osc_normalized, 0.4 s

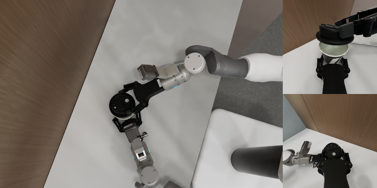R 618 -8 139, 71 62 -34, 60 -78 -16, 66. L 622 10 22, 60 -74 -31, -77 -64 0, 67. Camera 517 133 1058, 6 -19 -98, -95 -30 0

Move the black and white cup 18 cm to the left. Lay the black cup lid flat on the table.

[-0.002, -0.052, 0.017, -0.031, -0.020, -0.014, -0.26, -0.003, 0.031, 0.034, 0.002, 0.000, 0.012, -0.78]
